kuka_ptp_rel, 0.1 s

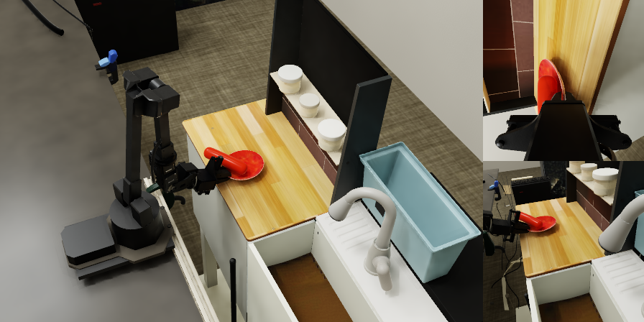R joints 16 10 82 0 -65 91, 222 61 18, 87 20 -45, -44 -12 -89, 5. Camera -106 -815 1030, 27 64 -72, 92 -39 0

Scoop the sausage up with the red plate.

PTP_REL {A1 -0.10, A2 0.04, A3 0.05, A4 -0.10, A5 -0.07, A6 -0.01}
GRIP(0.0)
